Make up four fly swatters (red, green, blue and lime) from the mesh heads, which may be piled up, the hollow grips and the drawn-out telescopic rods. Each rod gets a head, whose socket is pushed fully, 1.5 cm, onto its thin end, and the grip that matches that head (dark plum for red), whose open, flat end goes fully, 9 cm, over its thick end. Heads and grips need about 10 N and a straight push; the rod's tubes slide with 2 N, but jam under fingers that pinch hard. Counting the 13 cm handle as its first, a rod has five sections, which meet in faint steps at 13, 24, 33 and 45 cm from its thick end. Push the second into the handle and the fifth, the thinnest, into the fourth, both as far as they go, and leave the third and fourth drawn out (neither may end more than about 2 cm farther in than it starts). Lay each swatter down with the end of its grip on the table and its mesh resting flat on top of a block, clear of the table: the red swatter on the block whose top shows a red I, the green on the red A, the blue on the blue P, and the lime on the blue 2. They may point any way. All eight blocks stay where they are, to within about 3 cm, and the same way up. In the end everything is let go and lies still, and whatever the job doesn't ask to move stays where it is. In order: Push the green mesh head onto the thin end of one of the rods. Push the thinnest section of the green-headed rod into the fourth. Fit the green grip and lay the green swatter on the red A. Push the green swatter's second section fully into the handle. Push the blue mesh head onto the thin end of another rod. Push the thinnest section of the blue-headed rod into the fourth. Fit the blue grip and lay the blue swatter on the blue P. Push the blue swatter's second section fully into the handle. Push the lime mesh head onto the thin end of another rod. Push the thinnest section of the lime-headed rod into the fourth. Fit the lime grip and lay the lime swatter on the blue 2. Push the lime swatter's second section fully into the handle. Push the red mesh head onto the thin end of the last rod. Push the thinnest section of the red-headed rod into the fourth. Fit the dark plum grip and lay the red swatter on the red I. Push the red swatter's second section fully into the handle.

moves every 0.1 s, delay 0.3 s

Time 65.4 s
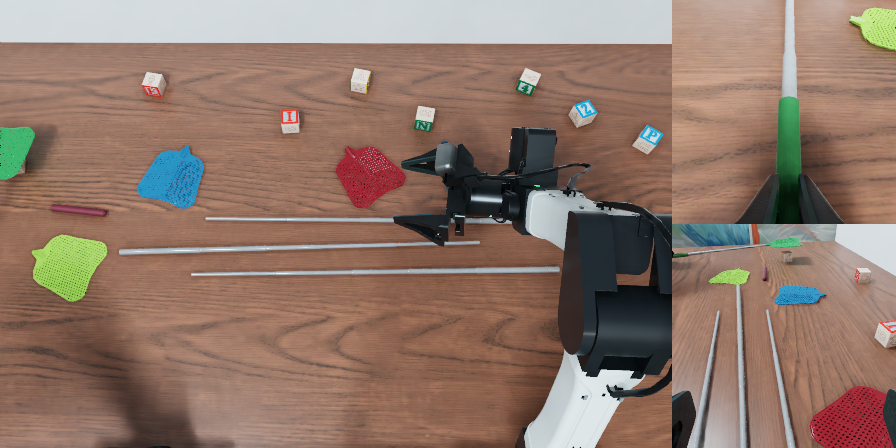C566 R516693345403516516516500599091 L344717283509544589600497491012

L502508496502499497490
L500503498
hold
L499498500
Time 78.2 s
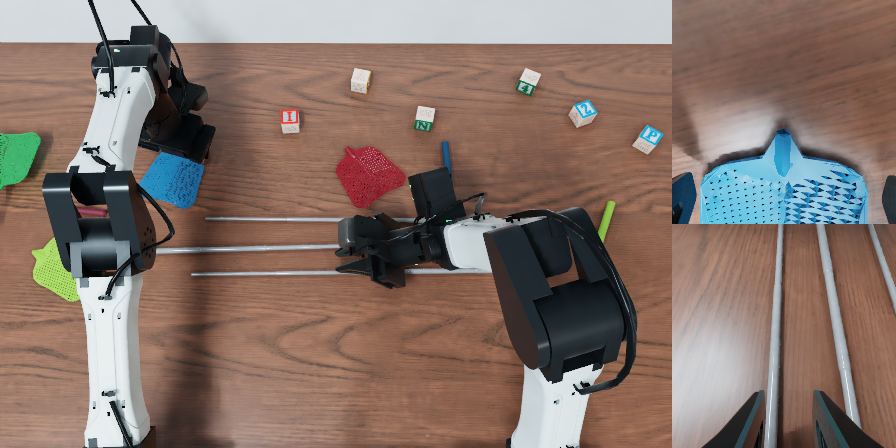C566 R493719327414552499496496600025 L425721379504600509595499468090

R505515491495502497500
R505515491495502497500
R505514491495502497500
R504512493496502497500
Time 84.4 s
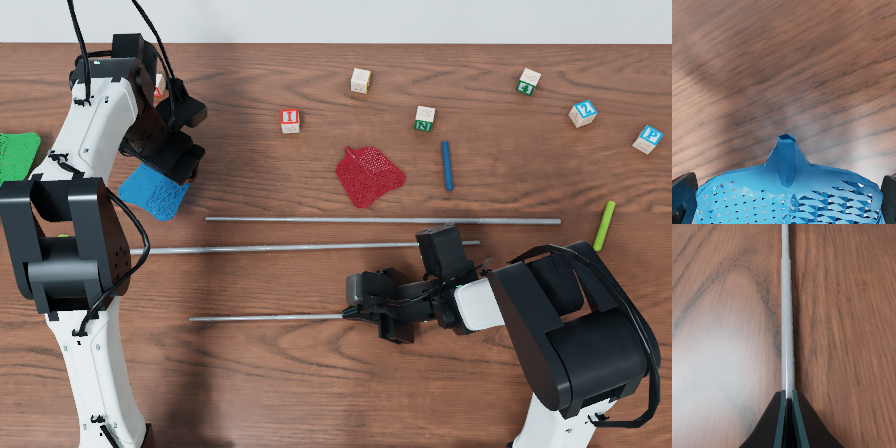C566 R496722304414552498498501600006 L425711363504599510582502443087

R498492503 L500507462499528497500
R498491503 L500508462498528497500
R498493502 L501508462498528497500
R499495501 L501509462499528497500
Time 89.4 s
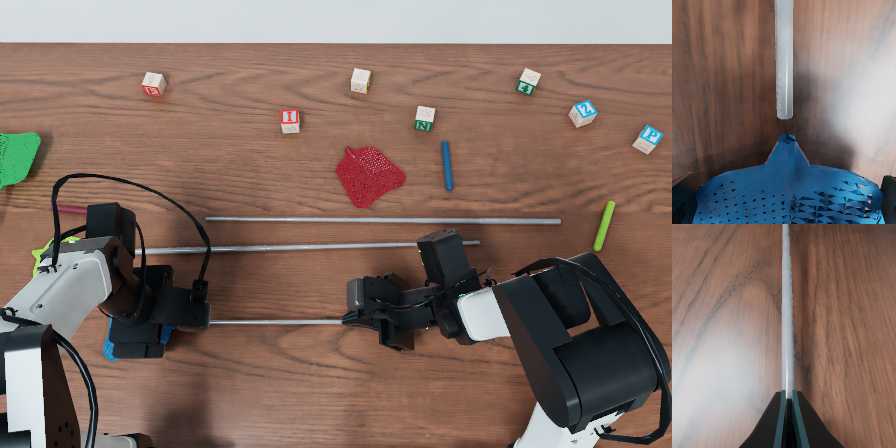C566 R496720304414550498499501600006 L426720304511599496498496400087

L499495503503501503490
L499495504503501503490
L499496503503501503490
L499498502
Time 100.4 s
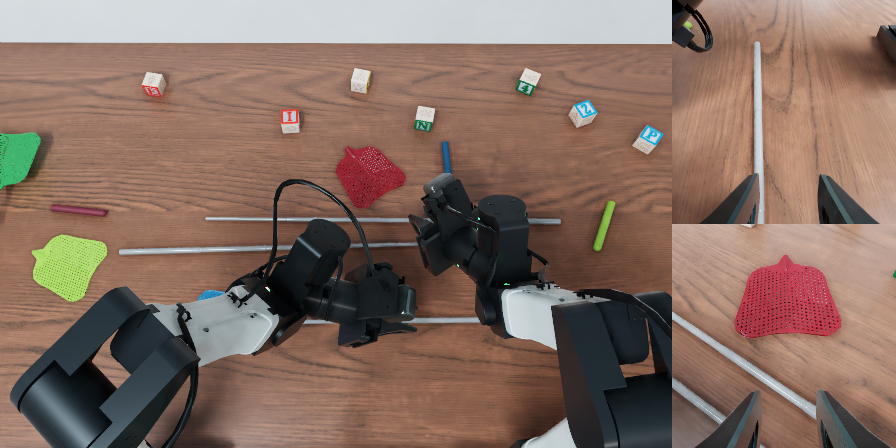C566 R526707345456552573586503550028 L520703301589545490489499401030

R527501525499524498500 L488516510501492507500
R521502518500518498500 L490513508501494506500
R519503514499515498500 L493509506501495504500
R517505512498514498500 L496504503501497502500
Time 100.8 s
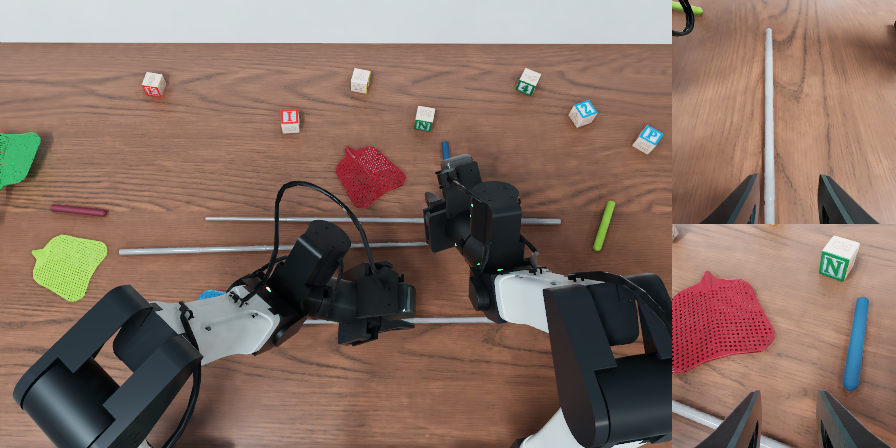C566 R533707353475552581596503528028 L519706303587549495494500400030

R516503513499513498500 L498502501
R515504512499512498500
R514505511499511497500 L501498500
R514504510498511497500 L501498500
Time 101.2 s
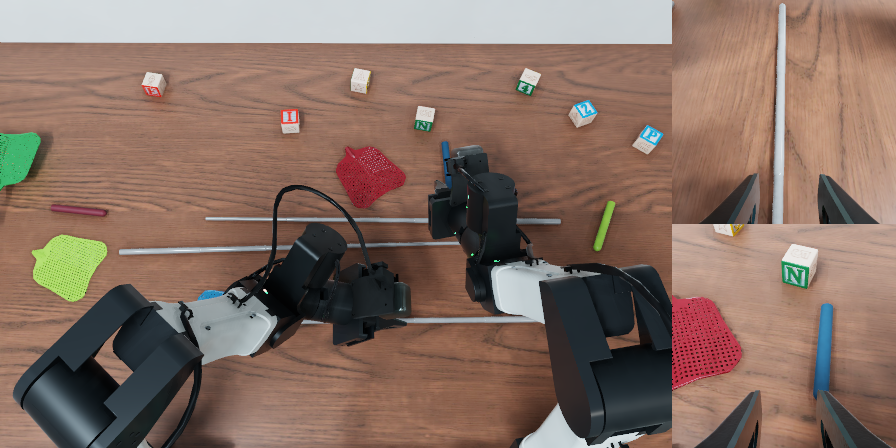C566 R536706357484552584599503517028 L517709305585552499498500400030

R514504510498511497500 L501498500
R512504508499509498500
R510504506499507498500 L501498499
R508505504499505497500 L501498499
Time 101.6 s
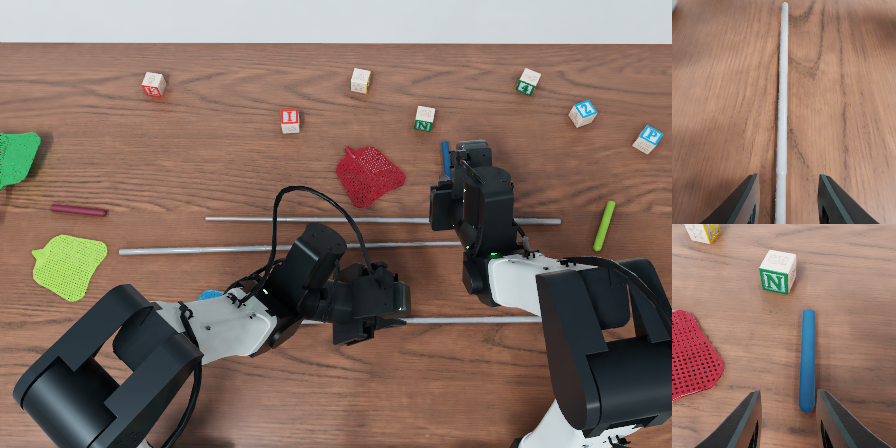C566 R538706359491553584600503509028 L517709305585552499499501400030

R507504504499504497500
R506504503499503497500
R506504504499503497500
R505504502499503498500
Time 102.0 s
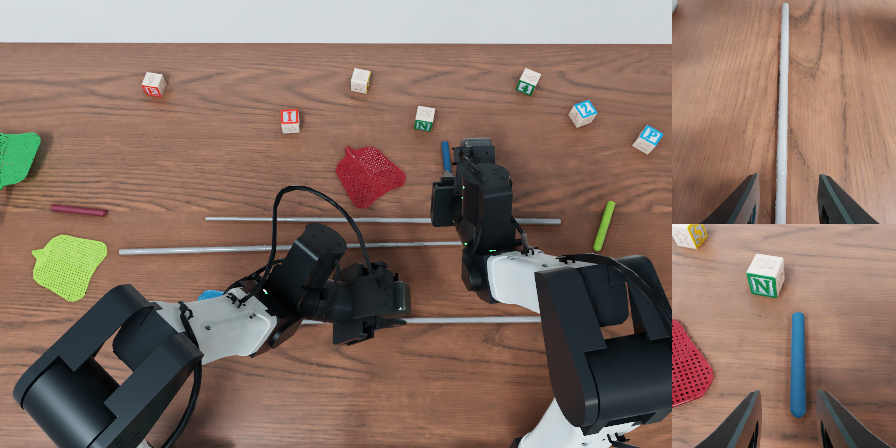C566 R539707360493553585600503506028 L517709305585552499499500400030

R504502501
R503501500
hold
hold
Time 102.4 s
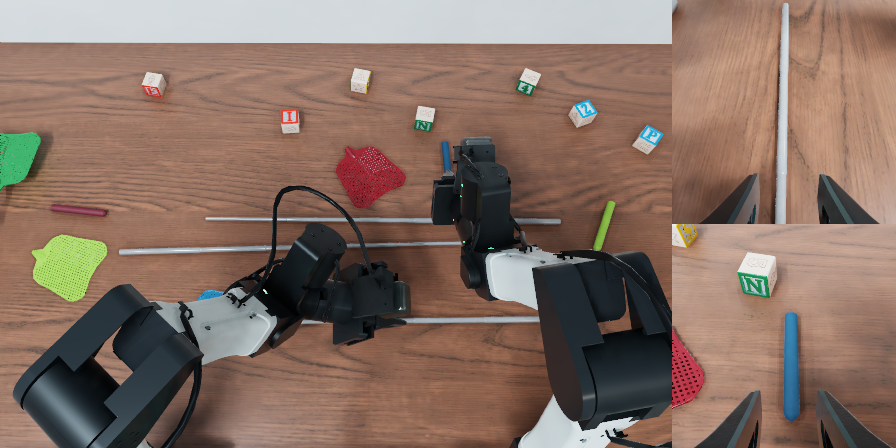C566 R540708360496554584600501504028 L517709305585552499499500400030

hold
R500509509 L504512501500501500495
R499518517 L507525503500500500495
R500516514 L504528501
R501515514 L502530499497500503494
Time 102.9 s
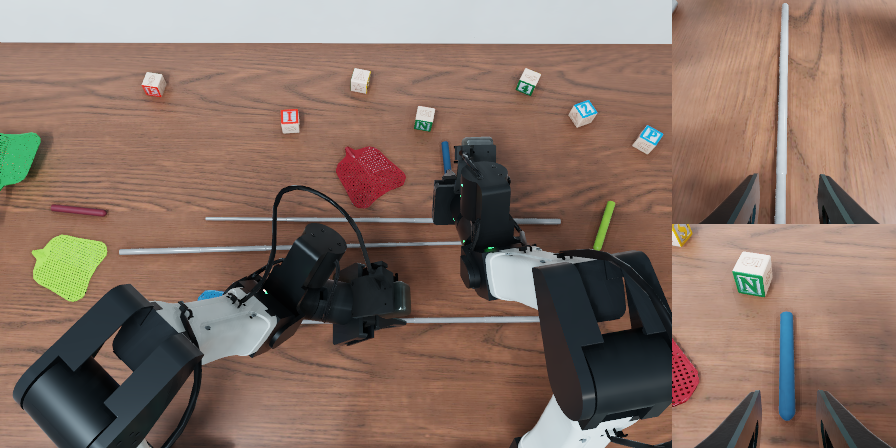C566 R540708361497554584600501503028 L517708306586551500498502400028

R502510516 L503525501498499502495
R502512518 L504526501
R501513512501500500500 L503523500
R502510510 L503517500
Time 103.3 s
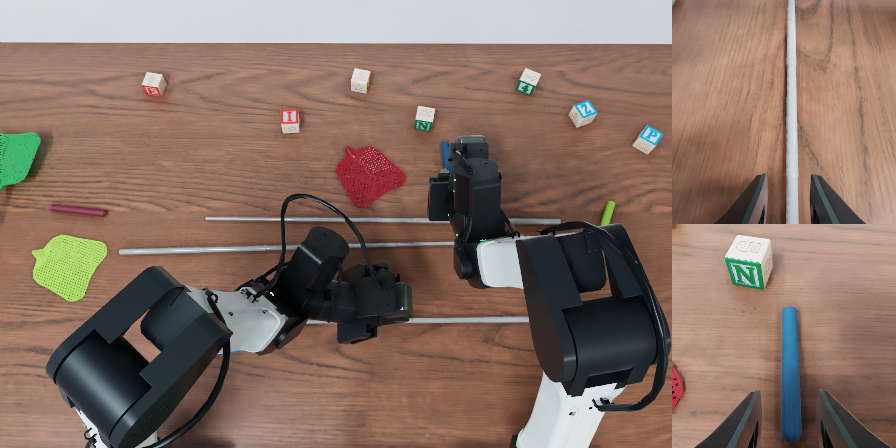C566 R539715366497554584600501503028 L519716307586550500499502400021

R502508508 L503513500
R503506507 L503512500
R503504505 L503511499
R503504504 L503509499
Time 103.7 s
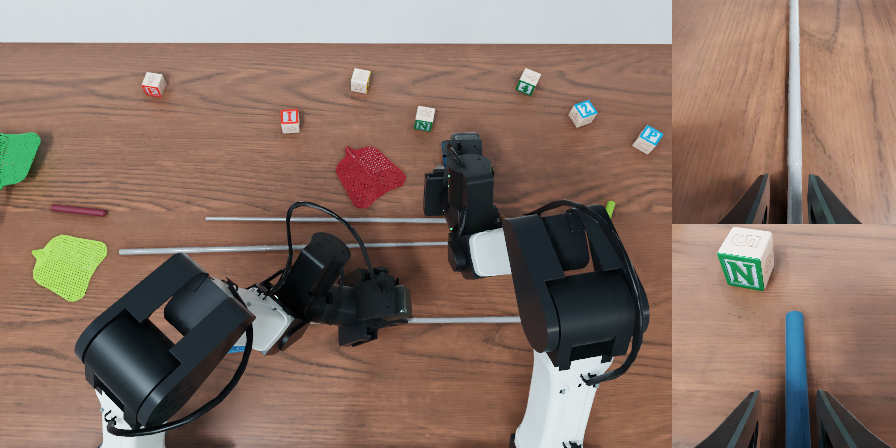C566 R539719370497555584600501503028 L518721307586551500500500400021

R503505503 L503507499
R504507502 L503506499
R504505501 L503506499
R504502501 L503506499
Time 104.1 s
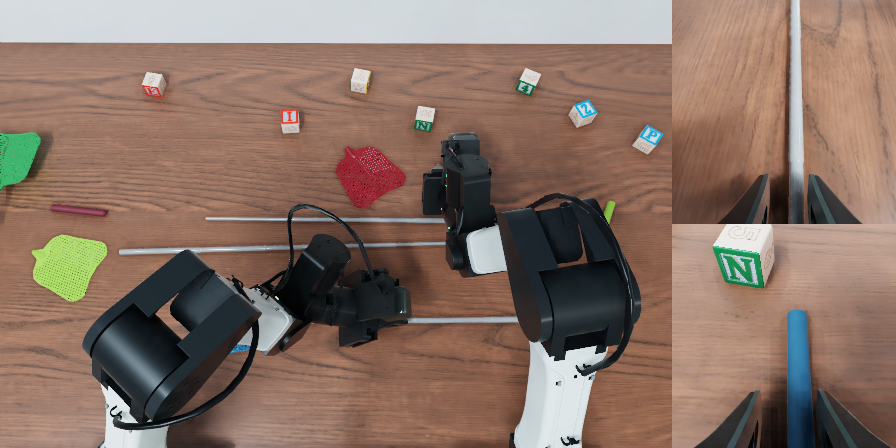C566 R539721371497554584600501503028 L519722307586551500500500400021

R504499502 L502505500
R504499502 L502502502
R504500501 L502500503
R502500501 L502499503
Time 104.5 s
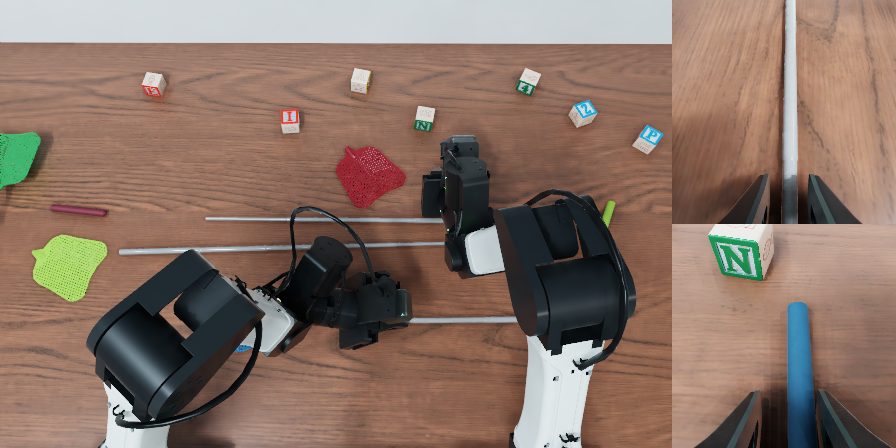C566 R539723371497554584600501503028 L519723306585552499499499400021

L502498503
L502498502
L501498501
hold
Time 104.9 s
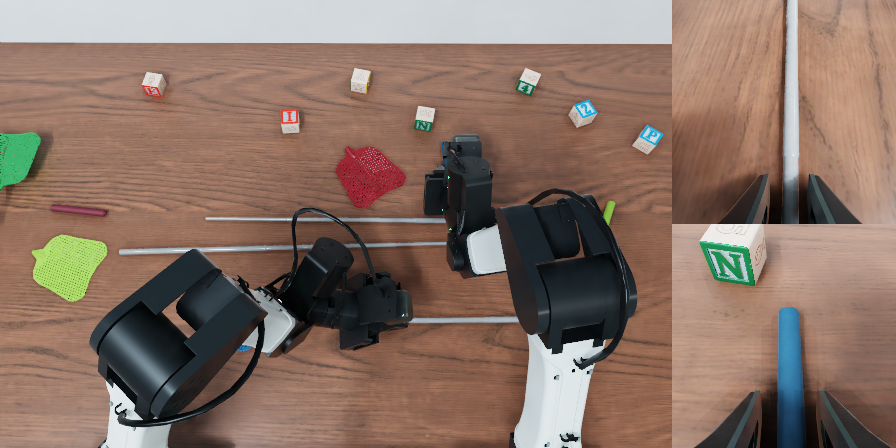C566 R540723371498554584600501502028 L519724307585553500500499400021

hold
R500500500500500500495 L501499500501501499495
R500500500500500500495 L500499500501500499495
R500500500500500500491 L500500500500500500491
R500500500500500500491 L499501499499500500492
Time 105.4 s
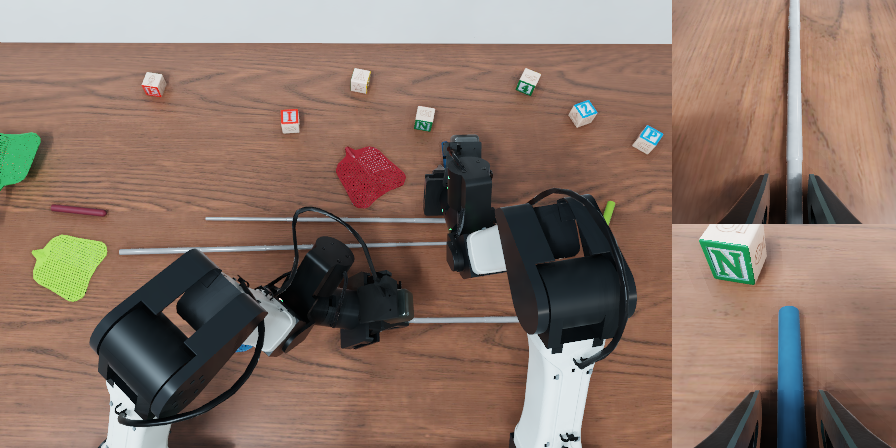C566 R540723371498554584600501502027 L519723307585552500500500400018

R500500500500500500491 L499502499499500500494
R500500500500500500492 L499501499499500501495
R500500500500500500494 L499501499499500501495
R500500500500500500495 L499501499499500500495
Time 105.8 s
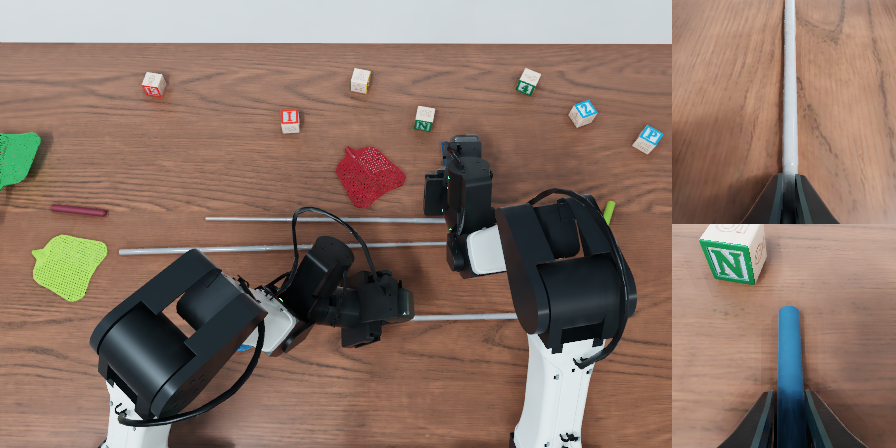C566 R540723371498554584600501502014 L519723307586551500500501400007

R500500500500500500495 L499501499500500500495
R500500500500500500495 L499501499500500500495
R499491498500500500506 L497493499500500500506
R499482497 L496485500
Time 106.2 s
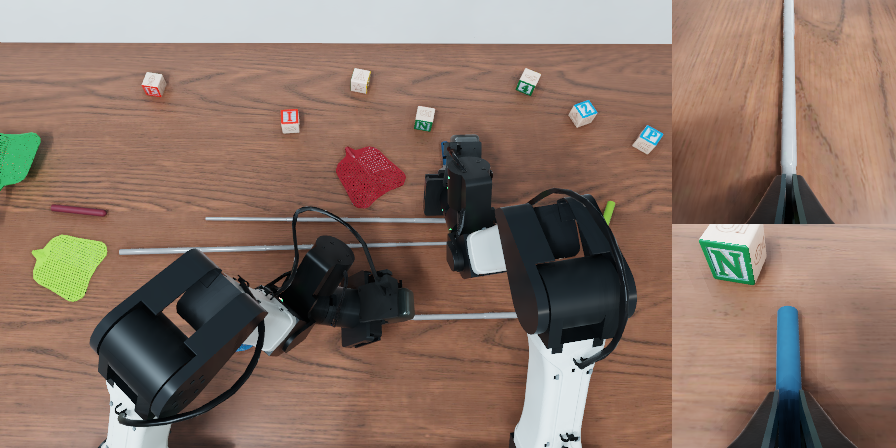C566 R540723371498554584600501502012 L519723307586552500500501400006

R498468491 L490471500500502501500
R497454486 L486458502501503500500
R497453482503492501500 L483448508505505498500
R498463477502485501500 L482443513509506495500
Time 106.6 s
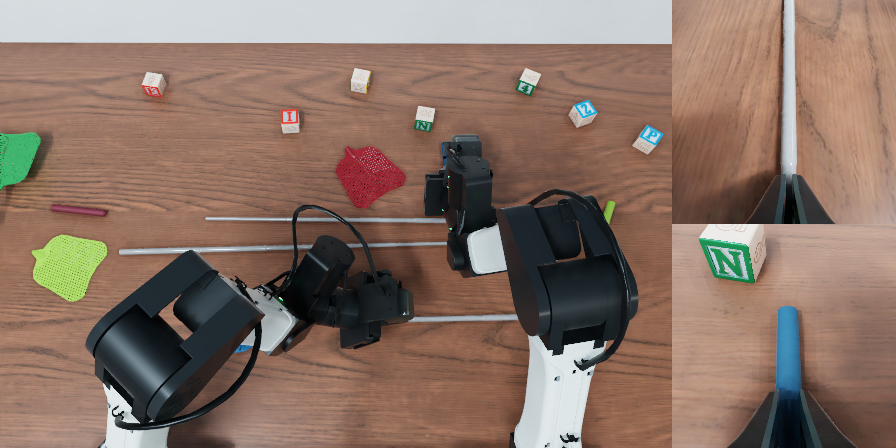C566 R540722370498556583600500502012 L518723305583555497500495400006

R496483473500479500500 L476452515510506493500
R495493472499476499500 L470462515510506493500
R491496477499480499500 L477474512509505494500
R488493478499478499500 L476477511509505493500
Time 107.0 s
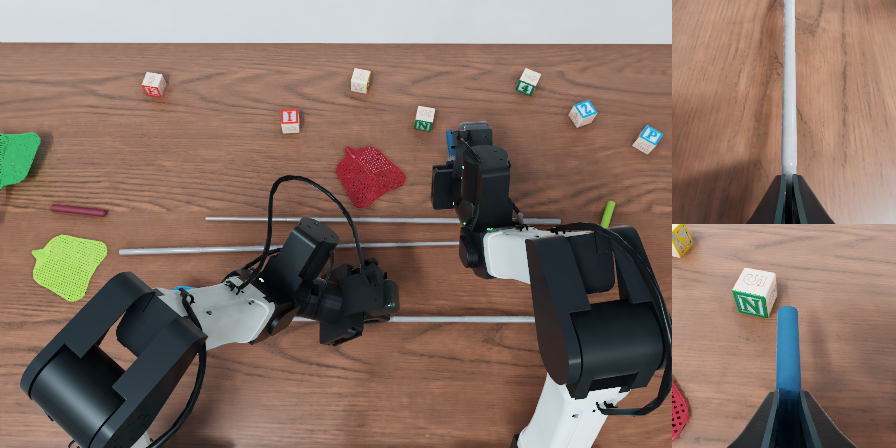C566 R541708367490553584599501511012 L509712306581559494498492400006

R488492476500477500500 L472478510508505493500
R491492478501481500500 L475479510508504494500
R490492477501479500500 L474478511510505494500
R489493474500477500500 L470478511509505494500
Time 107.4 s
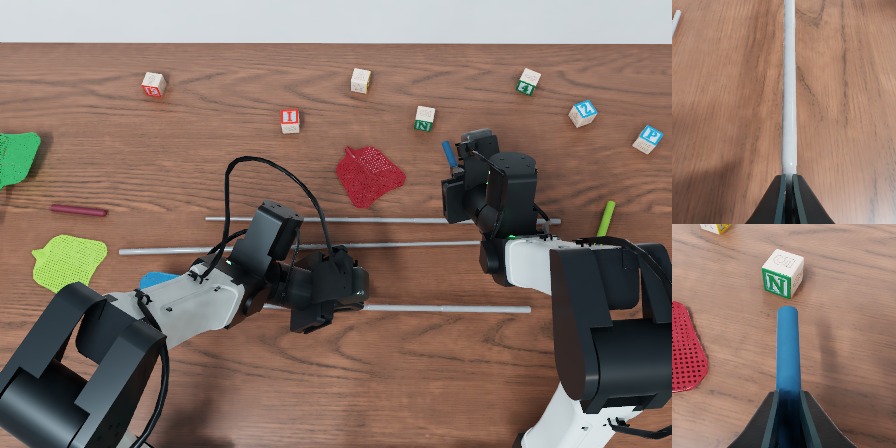C566 R541708362474554580595501530012 L498710309581559494498492400006

R491493477500480500500 L475478513510504493500
R489490477502479500500 L474477515513505493500
R488490475502477500500 L470477514511505494500
R490489479503480501500 L475479514512505494500
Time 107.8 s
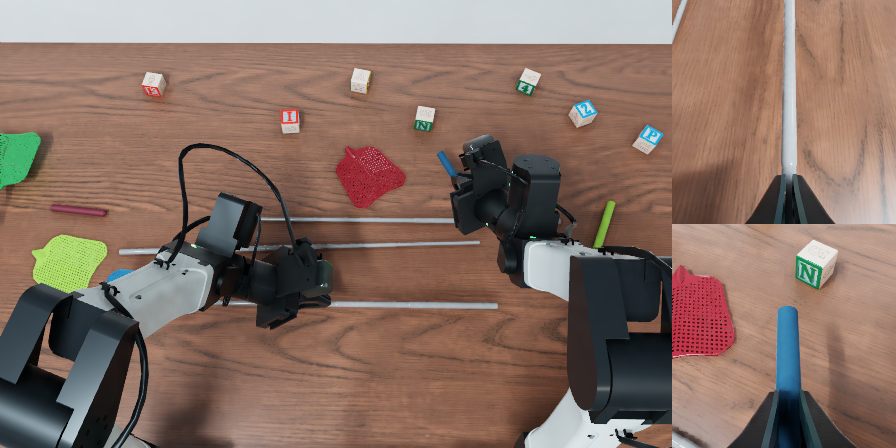C566 R540707357461555573588501547012 L487709311580559493499490400006

R490485481504479501500 L474481517513505493500
R489483481504477501500 L470484514511505494500
R491481486506480501500 L473487513510504495500
R491476488509479501500 L472488514511504495500
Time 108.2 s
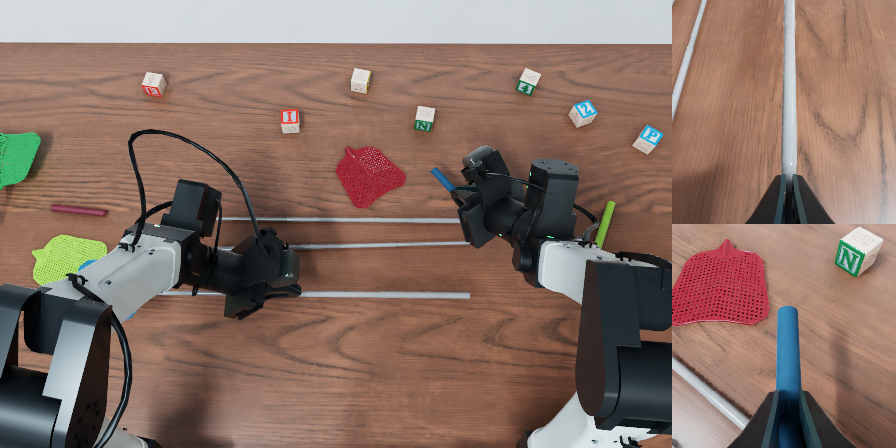C566 R539709350448558563579504562012 L477706313581558493497492400006

R490478485507477501500 L468488514510504496500
R491479487508480501500 L472490514510503496500
R492478489510479501500 L470491515511504496500
R492482486507479501500 L469491513510504497500
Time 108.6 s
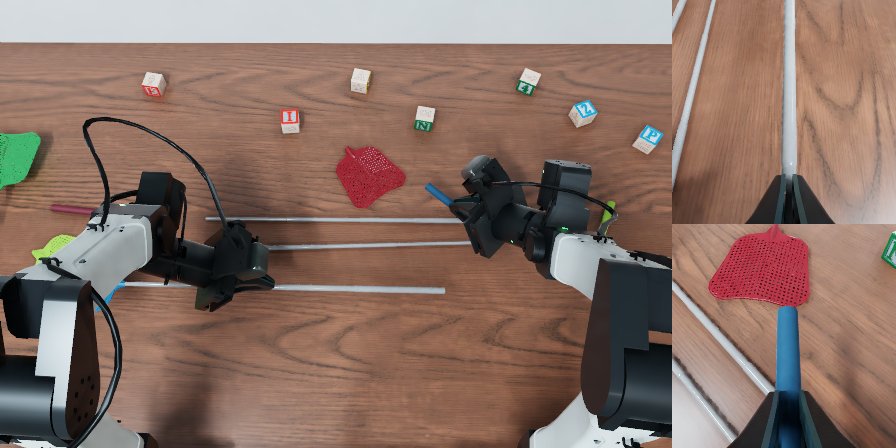C566 R538708345436559550566507575012 L466704315582557492497491400006

R493483487507481501500 L469493514510503498500
R493486486508478501500 L481495511511503499500
R493489482506476502500 L491497507509503499500
R493490482507474502500 L496497504506502499500
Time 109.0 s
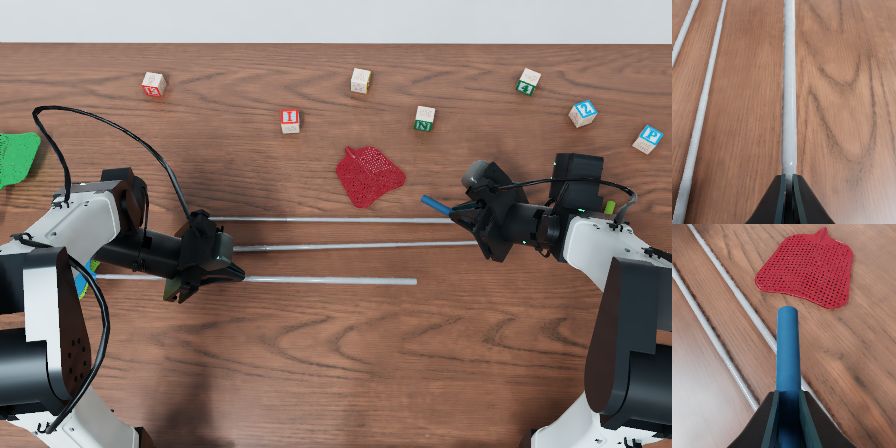C566 R537704341428557539551505586012 L457702318583555493496493400006

R494489486510476502500 L496497504504501499500
R495490489511479502500 L496497504503500499500
R496492494510486502500 L496497505503500499500
R496493495508488502500 L498498503
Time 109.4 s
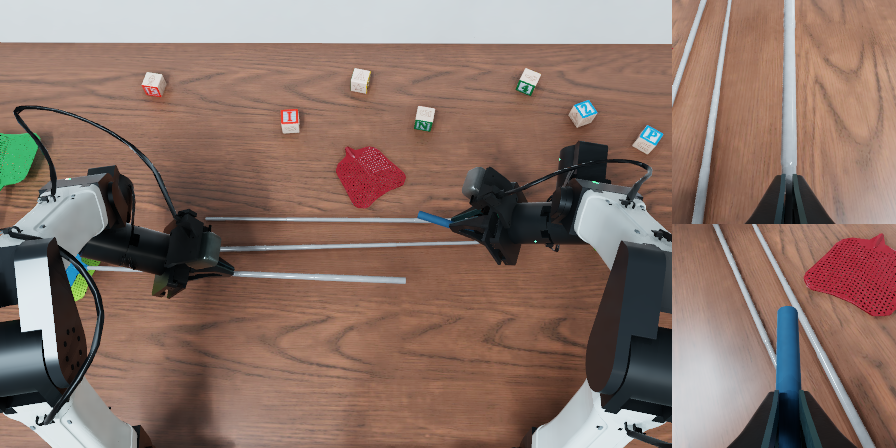C566 R536702335420557520530508595012 L455702319583555493493498400006

R495493492505489503500 L499498502
R495494490503488503500
R495494490503488503500
R496494492504489502500
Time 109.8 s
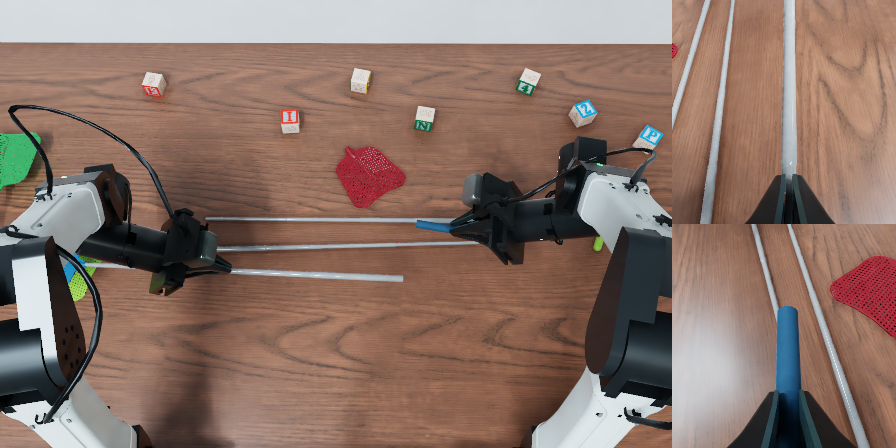C566 R536701333418556512517503599012 L454702320583556494492500400006

R496496495504492502500
R497497497503496502500
R497498497
R497497496
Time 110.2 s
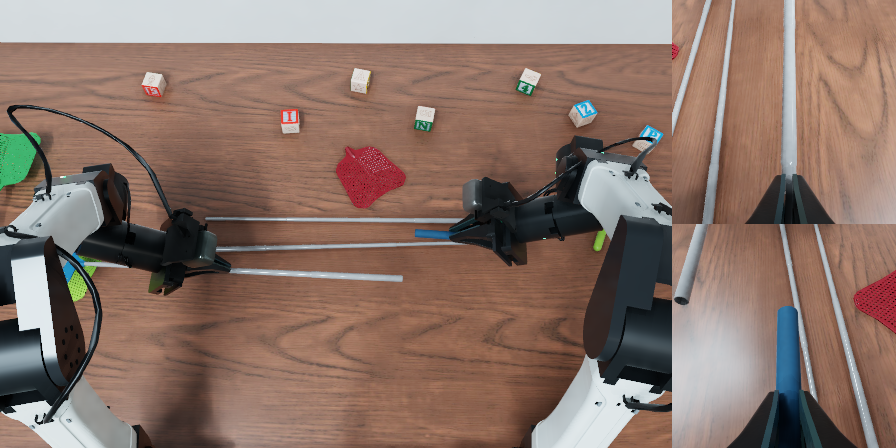C566 R535700331417555505506501600012 L454702320583556494492501400006

R497497496
R497497496
R497497497
R497498498
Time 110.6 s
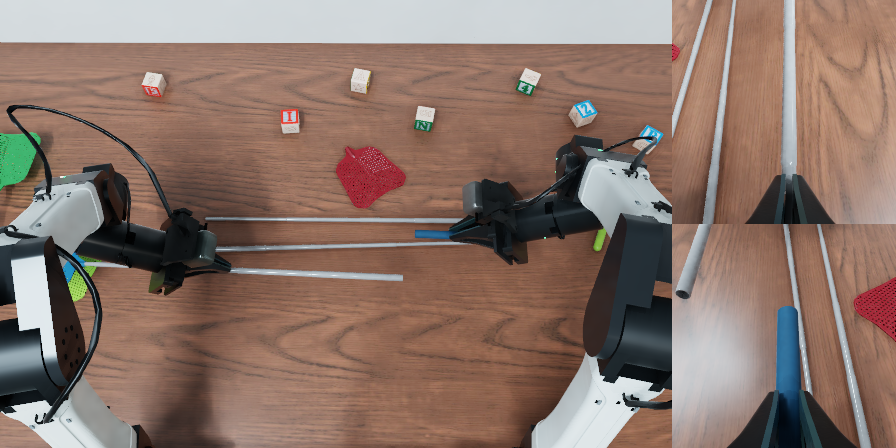C566 R535700331417555504504499600012 L454701320583555494493501400006

R497498498
R498499498
R499499498
R499500498
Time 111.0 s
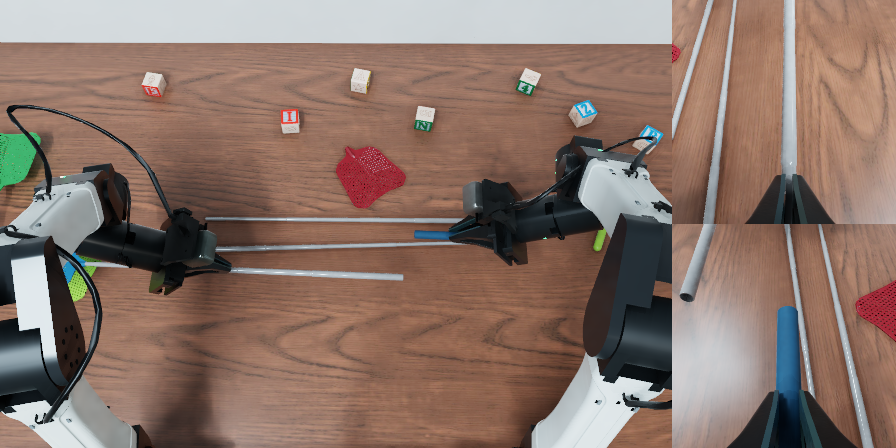C566 R535700331416554504505499600012 L454701320583555494493501400006

hold
hold
R499502488
R499504477
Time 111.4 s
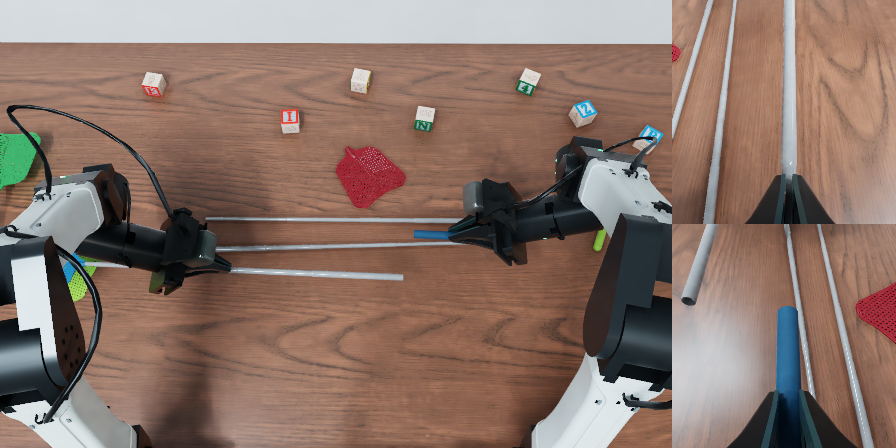C566 R535699330416554504505500600012 L454701320583555494493501400006

R498503473501500501500
R499499478504500500500
R501499483505500500500
R501498490504500500500
R502498492504500500500
